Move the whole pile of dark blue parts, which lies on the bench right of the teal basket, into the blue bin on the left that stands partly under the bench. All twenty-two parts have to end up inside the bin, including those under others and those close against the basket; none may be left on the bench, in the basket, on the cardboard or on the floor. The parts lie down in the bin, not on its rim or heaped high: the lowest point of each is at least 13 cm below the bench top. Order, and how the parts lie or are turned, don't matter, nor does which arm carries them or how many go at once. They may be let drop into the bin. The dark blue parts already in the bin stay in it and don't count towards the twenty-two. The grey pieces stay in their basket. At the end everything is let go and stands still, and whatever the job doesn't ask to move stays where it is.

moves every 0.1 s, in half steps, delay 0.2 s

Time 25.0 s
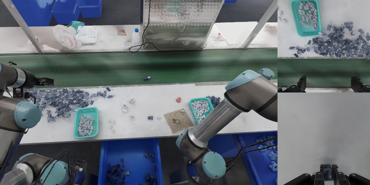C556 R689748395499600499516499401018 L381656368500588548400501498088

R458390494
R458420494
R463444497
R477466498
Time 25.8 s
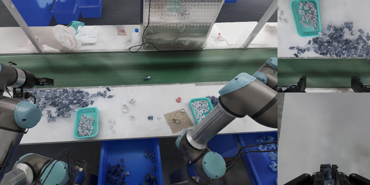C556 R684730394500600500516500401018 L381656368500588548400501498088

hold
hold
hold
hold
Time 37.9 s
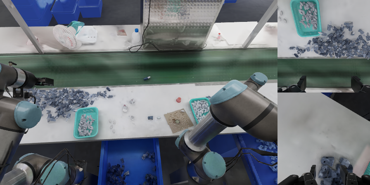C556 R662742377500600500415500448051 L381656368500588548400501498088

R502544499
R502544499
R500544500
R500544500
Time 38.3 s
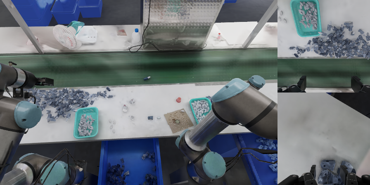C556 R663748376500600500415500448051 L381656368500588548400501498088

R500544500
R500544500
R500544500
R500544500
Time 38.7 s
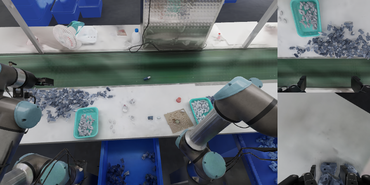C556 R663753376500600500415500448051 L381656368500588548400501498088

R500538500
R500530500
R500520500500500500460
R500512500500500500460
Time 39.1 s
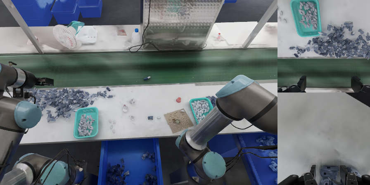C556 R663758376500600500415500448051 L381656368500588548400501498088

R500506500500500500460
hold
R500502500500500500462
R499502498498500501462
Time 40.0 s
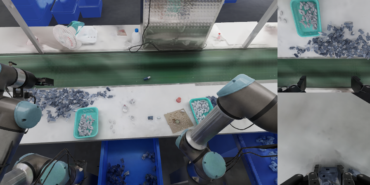C556 R663759376500600500415500448039 L381656368500588548400501498088

R499454498
R499406498
R500360500
R503326503
R501358502
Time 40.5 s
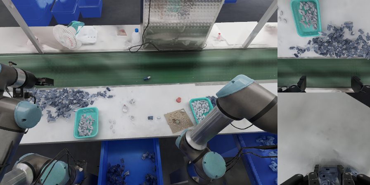C556 R663754376499600499415499448039 L381656368500588548400501498088

R488372520
R474386540
R475416539
R480442532
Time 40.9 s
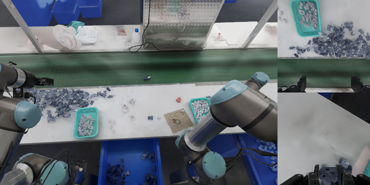C556 R662737377499600499415499448039 L381656368500588548400501498088

R487464522
R493480511
R495488507
R498492504
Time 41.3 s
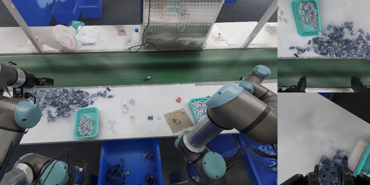C556 R660731381499600499415499448039 L381656368500588548400501498088

R500494503
hold
hold
hold
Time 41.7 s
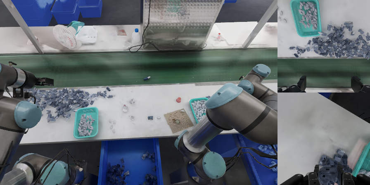C556 R660729381500600500415499448039 L381656368500588548400501498088

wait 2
R494502502500498500490
R475504511500492500490
R444508524500486500490
R404514539500476500490
R364518552500466500490
R322522559500456500490
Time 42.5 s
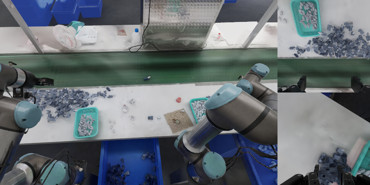C556 R656730383500600500417500445039 L381656368500588548400501498088

R282526561500446500490
R246530555500438500490
R294524538500450500490
R271526526500444500490
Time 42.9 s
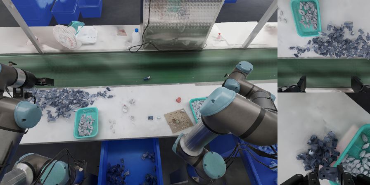C556 R634732390500600500429500430039 L381656368500588548400501498088

R247528507500438500490
R294524501500450500490
R262528481500440500490
R238532456500434500490
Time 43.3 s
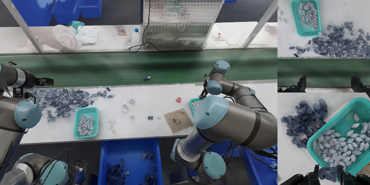C556 R606735394500600500447500415039 L381656368500588548400501498088

R288526459500446500490
R261530434500438500490
R247532405500430500490
R297526417500444500490
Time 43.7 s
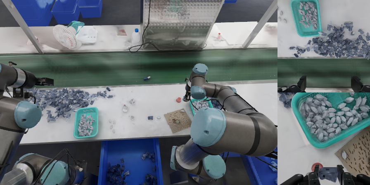C556 R578738390500600500469500405039 L381656368500588548400501498088

R281528386500436500490
R276532359500430500490
R323526380500444500490
R317528351500436500490
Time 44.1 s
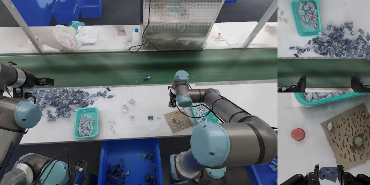C556 R551742379500600500495500400039 L381656368500588548400501498088

R320530327500432500490
R362524358500446500490
R361526335500440500490
R372528320500438500490
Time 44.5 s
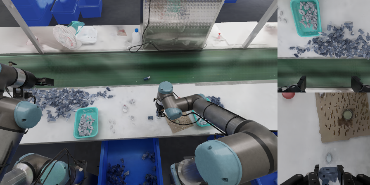C556 R529745361500600500522500402039 L381656368500588548400501498088

R378528302499434498490
R390530292499434498490
R408528295499436498490
R430526311500442500490
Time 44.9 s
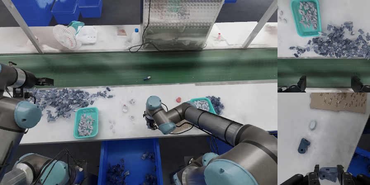C556 R513748340500600500546500411039 L381656368500588548400501498088

R450522335500450500490
R466518367500460500490
R480512402500472500490
R488508437500482500490
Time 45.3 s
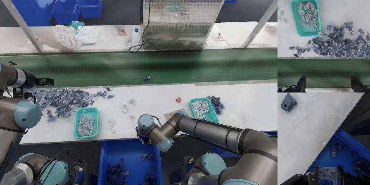C556 R505751318500600500565500424039 L381656368500588548400501498088

R495506463500490500490
R497504481
R499502490
R500502494
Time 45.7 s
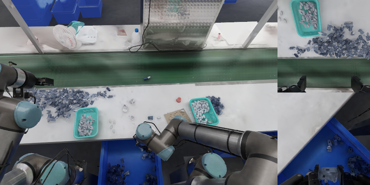C556 R503752311500600501571500429039 L381656368500588548400501498088

hold
hold
hold
hold
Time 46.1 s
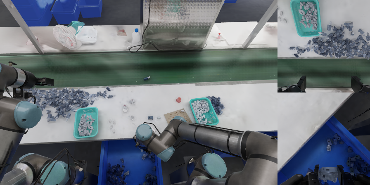C556 R503752310500600500571500430039 L381656368500588548400501498088

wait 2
R500494500500500500517
R500490500500500500517
R500490500500500500517
R498492501500500500517
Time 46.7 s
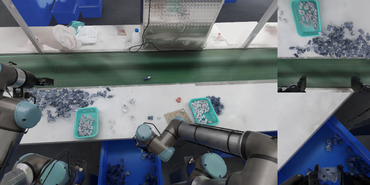C556 R504752310500600500571500430039 L381656368500588548400501498088

R498494501500500500513
R498496501
hold
hold
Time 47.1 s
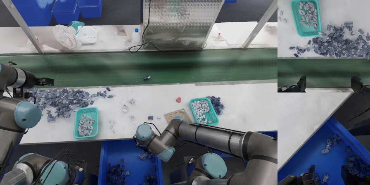C556 R504751310500600500571500430056 L381656368500588548400501498088

hold
hold
R501498507
R503498526500504500500
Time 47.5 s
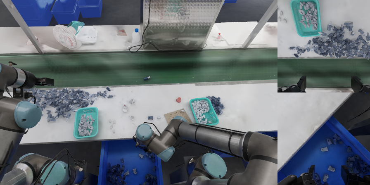C556 R503751310500600500571500429056 L381656368500588548400501498088

R510496555500506500500
R520492593500512500500
R536490629498516501500
R555486665498522501500
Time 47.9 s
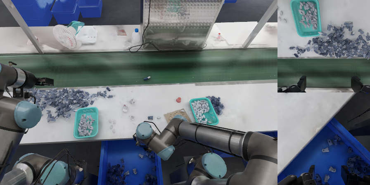C556 R504750314500600501570500428056 L381656368500588548400501498088

R578482695498526501500
R607480721499530498500
R641478739499534498500
R619484688499526498500
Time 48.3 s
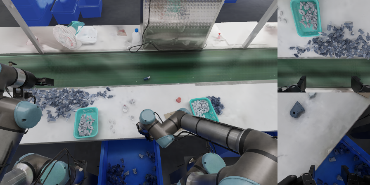C556 R511748335500600500563500422056 L381656368500588548400501498088

R650482693500528500500
R684480693500530500500
R654484652500524500500
R695482660500528500500
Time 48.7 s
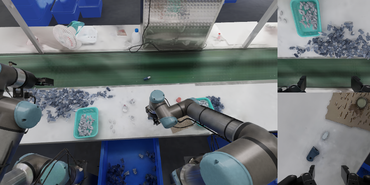C556 R527745360500600500553500415056 L381656368500588548400501498088

R733480659500532500500
R695484623500526500500
R735482621500530500500
R770480607498532501500
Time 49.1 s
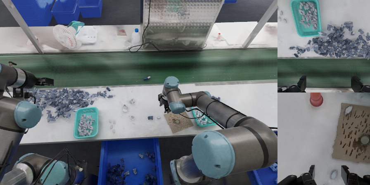C556 R550743379500600500542500409056 L381656368500588548400501498088

R722486580498526501500
R757484569498528501500
R781482548498530501500
R729486532500524500500
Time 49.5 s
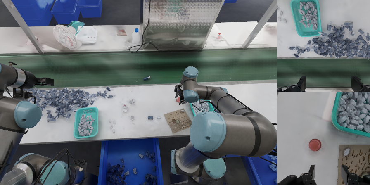C556 R578740391500600500531500405056 L381656368500588548400501498088

R754486516500526500500
R763484495500528500500
R711488490500522500500
R721488473500522500500
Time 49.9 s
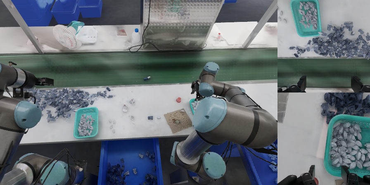C556 R608738396500600500521500402056 L381656368500588548400501498088

R719488459500522500500
R720488448498522501500
R707490441498522501500
R674492442498518501500
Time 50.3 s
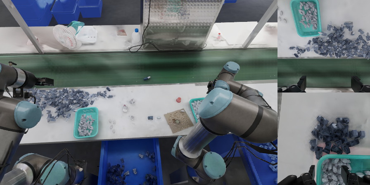C556 R635736393500600500511500401056 L381656368500588548400501498088

R628496453500514500500
R582498467500508500500
R547500478
R525502489
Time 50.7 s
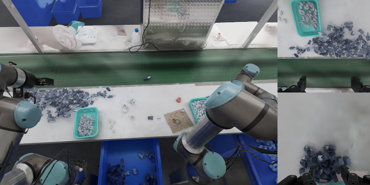C556 R655735386500600500504500400056 L381656368500588548400501498088

R513502494
R507504496
R503504497
R502504499
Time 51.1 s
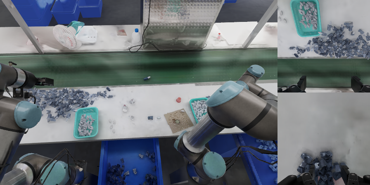C556 R658735385500600500503500400056 L381656368500588548400501498088

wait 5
R497500500500502500500
R496502501500510500500
R494502502500518500500
R492504506500530500500
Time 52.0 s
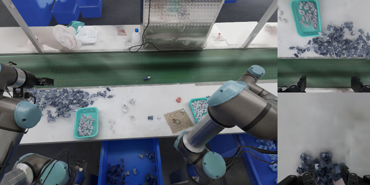C556 R658735385500600500503500400056 L381656368500588548400501498088

R488506510500542500500
R485510513500552500500
R483512514500562500500
R482514515500570500500
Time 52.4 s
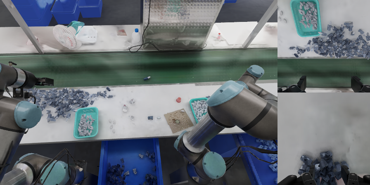C556 R657736386500600500489500401056 L381656368500588548400501498088

R480514517500576500500
R479514518500580500500
R479514518500582500500
R476514518498582501500
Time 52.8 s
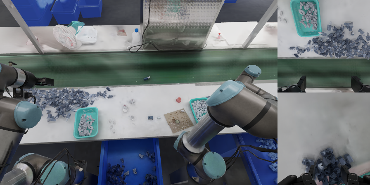C556 R655737388500600500461500408056 L381656368500588548400501498088

R477514517498580501500
R479514515500574500500
R482512515500568500500
R485510513500558500500
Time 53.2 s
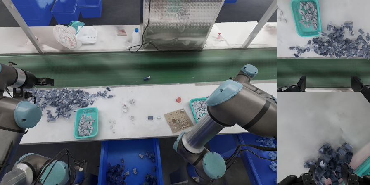C556 R652739390500600500432500426056 L381656368500588548400501498088

R485510510500548500500
R488508507500536500500
R491504505500522500500
R495502504500512500500
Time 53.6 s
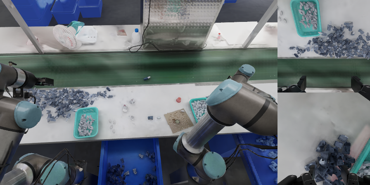C556 R650740391500600500417500444056 L381656368500588548400501498088

R498502501500506500500
hold
hold
hold
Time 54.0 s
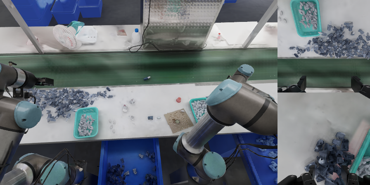C556 R650741392500600500414500449056 L381656368500588548400501498088

R503508495500504500507
R507516489500506500507
R508526485500510500507
R511534483500512500507
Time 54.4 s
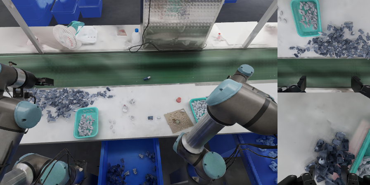C556 R650741391500600500414500450056 L381656368500588548400501498088

R508538485500514500500
R507542489500514500500
R505544493500510500500
R503544495500506500500
